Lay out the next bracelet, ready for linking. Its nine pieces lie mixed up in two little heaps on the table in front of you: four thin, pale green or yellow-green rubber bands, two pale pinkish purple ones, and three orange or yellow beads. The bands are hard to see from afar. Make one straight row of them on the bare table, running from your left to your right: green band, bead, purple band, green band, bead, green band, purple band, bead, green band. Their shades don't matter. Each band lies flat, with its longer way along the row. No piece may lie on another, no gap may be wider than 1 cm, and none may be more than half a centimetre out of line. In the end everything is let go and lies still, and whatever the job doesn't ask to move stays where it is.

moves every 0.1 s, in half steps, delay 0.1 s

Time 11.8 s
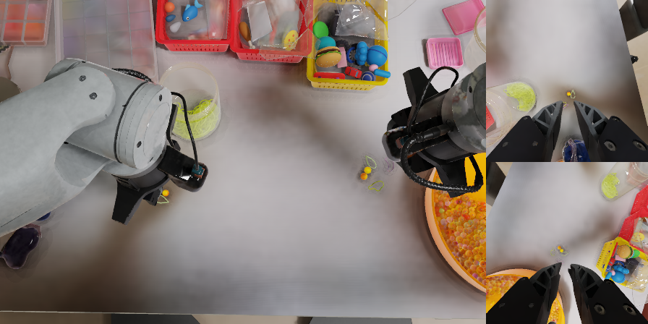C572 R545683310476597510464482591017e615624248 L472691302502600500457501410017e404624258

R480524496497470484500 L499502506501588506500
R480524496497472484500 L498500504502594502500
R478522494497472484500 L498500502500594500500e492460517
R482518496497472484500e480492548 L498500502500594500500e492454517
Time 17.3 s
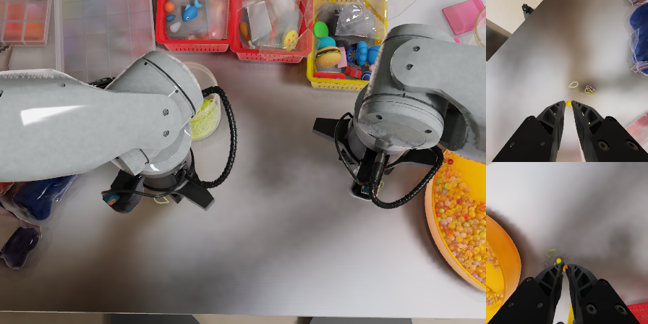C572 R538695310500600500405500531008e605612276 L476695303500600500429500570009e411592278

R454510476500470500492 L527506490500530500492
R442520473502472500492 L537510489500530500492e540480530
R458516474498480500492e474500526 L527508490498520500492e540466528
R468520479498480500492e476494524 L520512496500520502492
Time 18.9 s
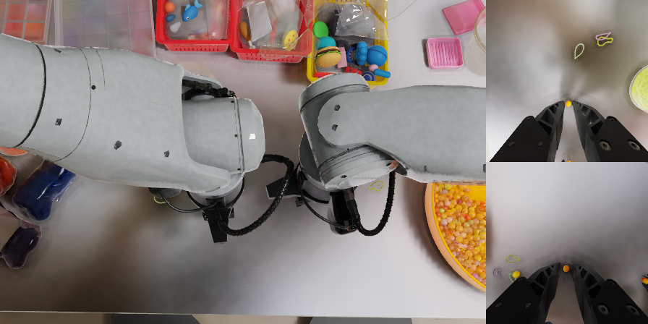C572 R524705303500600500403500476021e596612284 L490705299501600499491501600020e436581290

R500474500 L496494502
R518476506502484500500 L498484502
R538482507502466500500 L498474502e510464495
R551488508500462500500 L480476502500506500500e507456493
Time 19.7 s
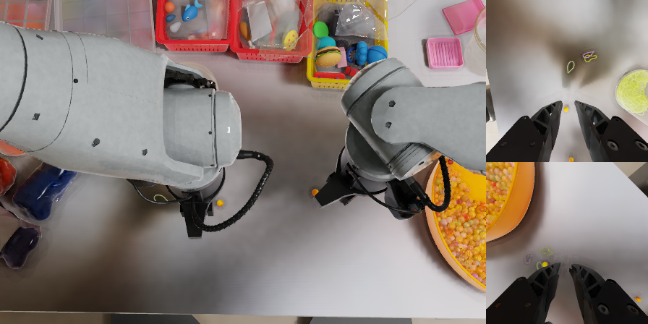C572 R536699304500600500419500441021e606606278 L483700300501600500500500600020e437571288

R528498502500462500500e512470495 L458496500500512502500
R522500500500462500500e499440516 L468498501500512502500
R524498504502462496500 L472498500500512500500
R521496508502460496500 L476498500500512500500
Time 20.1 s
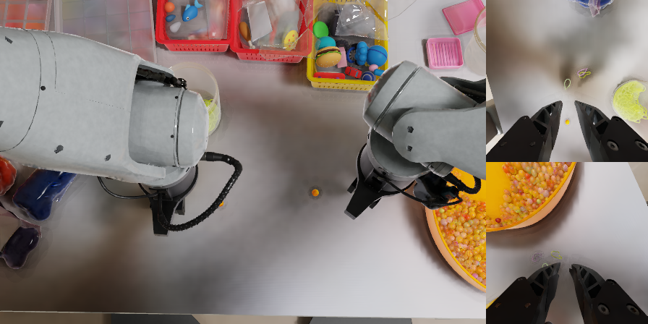C572 R541700304499600500439499421021e608599277 L476699301500600500510500599020e434567286

R516496505500460498500e491454515 L480498500500512500500
R516498503500462498500 L484500501500512500500
R513498507502462498500 L486500499500512502500
R514500505500462498500 L488500499500514502500
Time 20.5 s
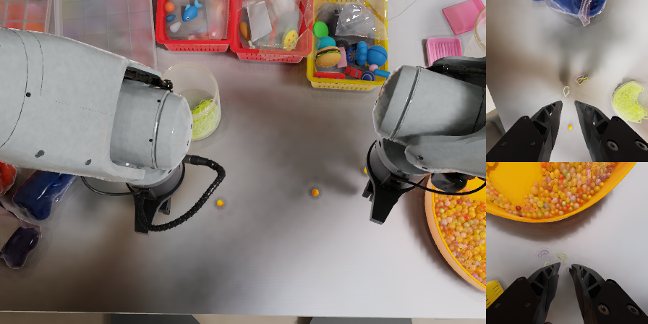C572 R544699304500600500469500405021e605589281 L472699301500600500520500598020e434565285

R512498505500462500500e470442523 L490500499498514500500
R509498507502442498500e455428532 L488500499498514500500
R511496509502420496500 L488500503500514500500
R511498507500436496500 L490500501502512502500
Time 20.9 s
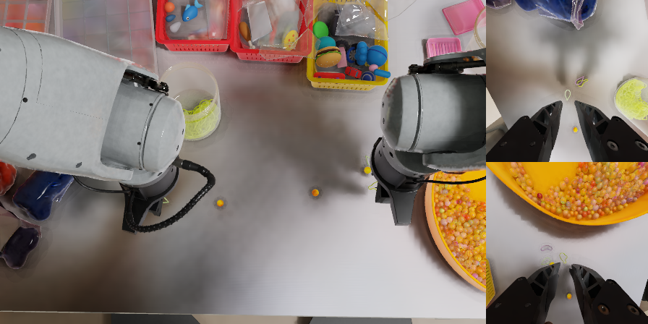C572 R544699304498600499512500401021e600579285 L471699301501600499531500595020e435564284

R515498507502456496500 L492500501500512502500
R510500505502478498500 L496500500500508500500
R504500502 L496500502
hold
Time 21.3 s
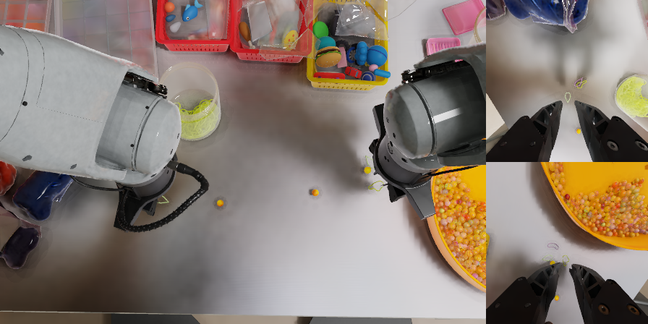C572 R546699305500600500531500405021e595575287 L470699301500600500536500593020e435564285

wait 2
R502514502 L498512500
R502528502 L498526500
R502530500 L498530498
R500524500 L500524496
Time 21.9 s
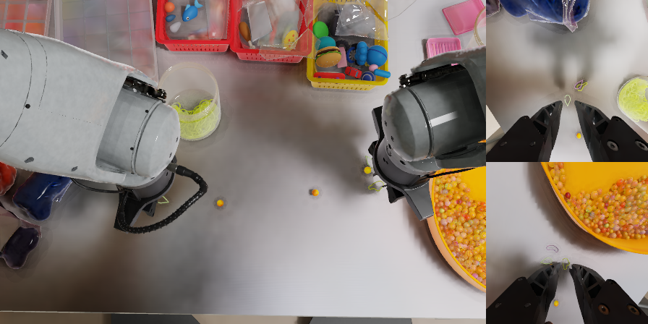C572 R546703305500600500531500405021e594576288 L469703301500600500536500593020e436566286

R498516502 L500518498
R498514502 L500516498
R498510502 L500510500
R500506500 L500508500
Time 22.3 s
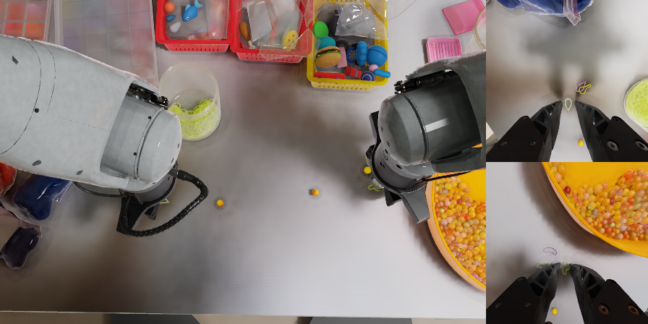C572 R546706305500600500531500405021e593578289 L469705301500600500536500593020e436569287

R500502502500500500479 L500504500500500500481
R500502502500500500479 L502502498500500500481
R500502502500500500490 L502502498500500500493
R498500500500500500494 L500502500500500500494
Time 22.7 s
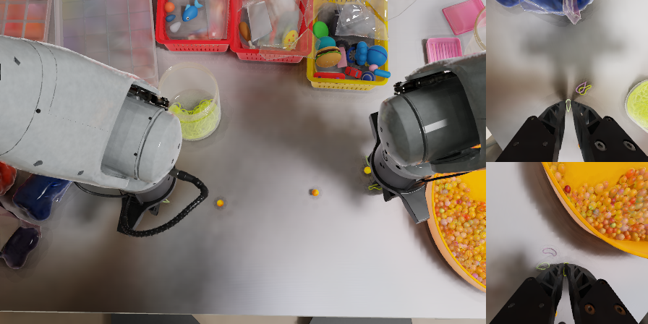C572 R546706305500600500531500405007e593579289 L469706301500600500536500593007e436569287

R498500500500500500494 L500500500500500500494
R500500500500500500494 L500500498500500500494
R500486500 L500486498
R500472500 L500472500
R492458501500510500494 L510458503500490500494
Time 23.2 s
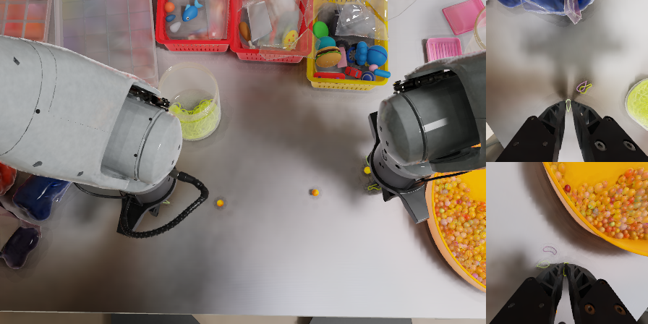C572 R545704305500600500531500405007e594578289 L469704301500600500537500593007e436568286

R484450501500520500494 L520450504500480500494
R476458500502528502494 L522458504500470500494
R478470500502534502494 L518472504500464498494
R488486499500520502494 L512486503502480498494
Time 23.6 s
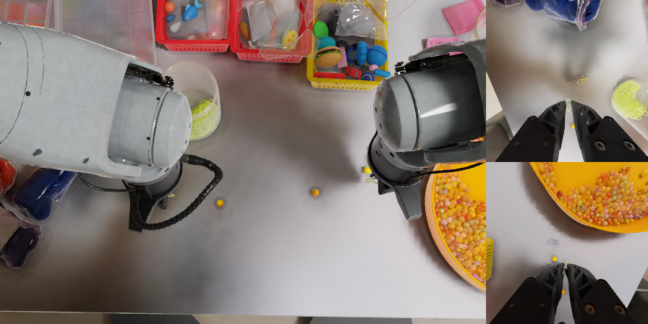C572 R542696305501600500511500401007e597576286 L473696301500600499516501599007e434563284

R494496497 L506494503
hold
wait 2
R492500497500504500494 L508500499500492500494
R486502497500506500494 L516502497500484500494
